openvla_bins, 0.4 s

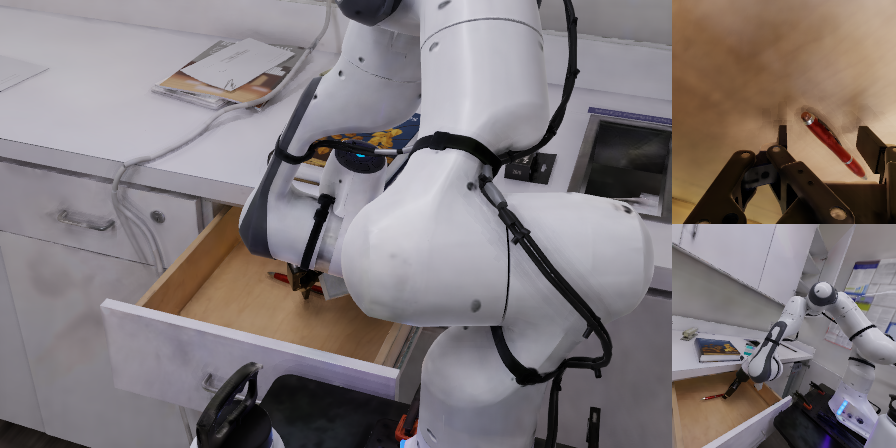R -19 103 1460, -15 56 81, -92 23 -32, 63. Camera 736, 0 -84 -54

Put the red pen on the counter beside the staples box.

128 128 128 128 128 128 183
